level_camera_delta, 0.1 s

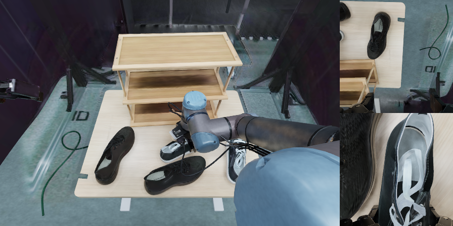R 78 733 387, -1 100 2, -57 -2 82, 75. L -364 321 297, 1 86 50, -100 2 -1, 88. Camera 761, 0 79 61, 100 0 0

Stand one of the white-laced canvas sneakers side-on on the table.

R501479499500500500460
